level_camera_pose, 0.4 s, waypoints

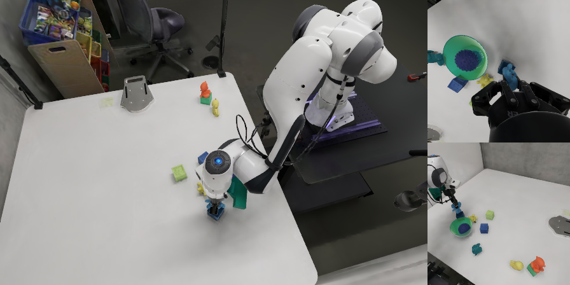R 13 900 297, 0 100 1, -16 1 -99, 29. Camera 1040, 0 84 54, 100 0 0
R503725324500600501484501401029

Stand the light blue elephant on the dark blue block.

R503725325500600501484501401000
